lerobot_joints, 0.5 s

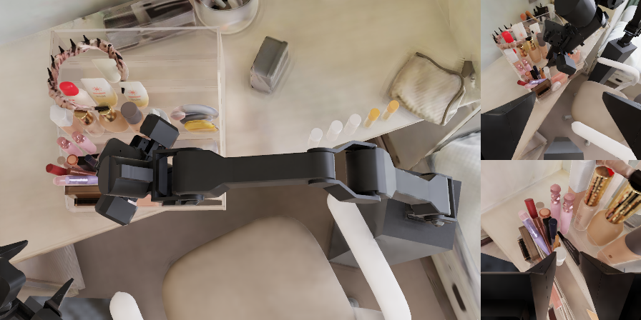R joints 13 128 114 -38 22 20, 247 121 152, 54 42 -73, 67 -74 7, 29. L joints 2 34 64 -69 3 2, 94 258 292, 42 -65 -63, -84 -54 0, 86. Camera -53 5 1179, 22 -8 -97, -34 -94 0
{"right_j1.pos": 13.1, "right_j2.pos": 127.8, "right_j3.pos": 113.9, "right_j4.pos": -38.2, "right_j5.pos": 21.8, "right_j6.pos": 19.7, "right_grip.pos": 34, "left_j1.pos": 1.6, "left_j2.pos": 34.2, "left_j3.pos": 63.9, "left_j4.pos": -69.0, "left_j5.pos": 2.5, "left_j6.pos": 2.2, "left_grip.pos": 100}

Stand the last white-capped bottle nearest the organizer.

{"right_j1.pos": 13.6, "right_j2.pos": 130.0, "right_j3.pos": 115.4, "right_j4.pos": -36.9, "right_j5.pos": 21.9, "right_j6.pos": 19.3, "right_grip.pos": 36, "left_j1.pos": 2.3, "left_j2.pos": 35.5, "left_j3.pos": 64.4, "left_j4.pos": -69.5, "left_j5.pos": 3.3, "left_j6.pos": 2.8, "left_grip.pos": 100}
